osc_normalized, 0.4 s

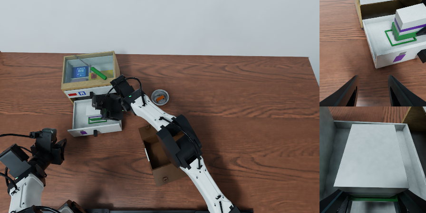R 410 220 54, -2 77 -64, 99 11 10, 52. L 265 357 101, 80 -11 -59, -13 -99 1, 39. Camera 18 -35 879, 46 1 -89, 2 -100 -1

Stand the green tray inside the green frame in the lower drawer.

[0.012, 0.006, -0.068, 0.002, -0.003, 0.008, 0.76, 0.000, 0.000, 0.000, 0.000, 0.000, 0.000, 0.12]
